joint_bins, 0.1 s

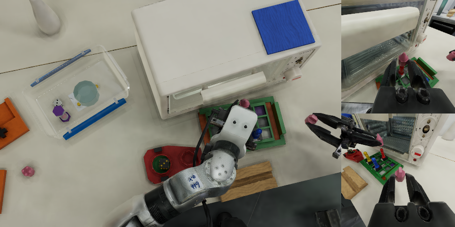R joints 1 -64 -11 25 51 -4 64, 258 -304 75, 71 59 -38, 63 -77 -1, 18. L joints -60 -3 -51 6 -48 37 46, 315 -168 93, 75 -54 -38, -58 -81 -1, 18. Camera 142 16 819, 25 -5 -97, -21 -98 0

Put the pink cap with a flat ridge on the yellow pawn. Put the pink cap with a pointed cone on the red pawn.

128 128 128 128 128 128 128 0 129 128 127 129 129 127 127 0
